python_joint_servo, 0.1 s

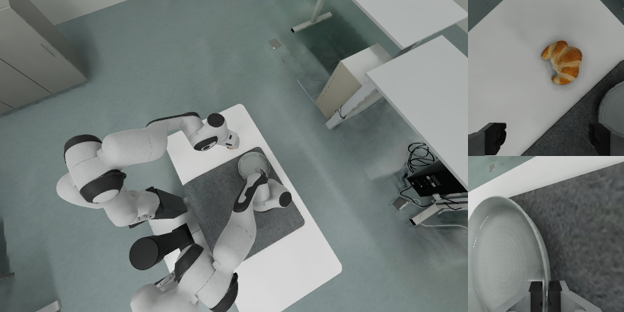R joints 12 42 8 -94 36 139 36, 654 36 35, 0 50 -87, 0 -87 -50, 5. L joints 9 6 -3 -128 0 134 4, 537 300 148, 1 0 -100, 72 -69 0, 78. Camera 424 -62 1132, 14 26 -95, 88 -47 0
right.servo_j([0.214, 0.732, 0.146, -1.644, 0.635, 2.434, 0.623])
right.gripper.move(0.005)
left.servo_j([0.150, 0.112, -0.059, -2.227, 0.008, 2.344, 0.066])
left.gripper.move(0.078)

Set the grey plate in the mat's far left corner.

right.servo_j([0.222, 0.744, 0.139, -1.636, 0.625, 2.440, 0.631])
right.gripper.move(0.000)
left.servo_j([0.141, 0.323, -0.036, -2.044, 0.022, 2.366, -0.120])
